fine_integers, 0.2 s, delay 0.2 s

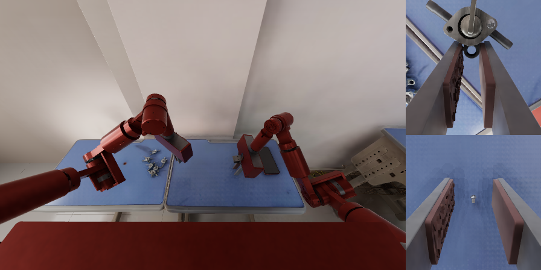R 428 -161 32, -1 21 -98, 100 3 0, 26. L 431 102 124, 6 -6 -100, -65 -76 0, 10. Base. Head 0 48. Camera 111 -2 637, 67 0 -74, 0 -100 0
42767,-16148,3174,-20700,-21429,-2249,2586,43142,10247,12437,29098,-10850,1210,1049,0,0,0,1,8365

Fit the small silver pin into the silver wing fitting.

42780,-16128,3220,-20677,-21465,-2274,1493,43142,10275,12434,29100,-10830,1226,0,-4,-3,4,-1,8347
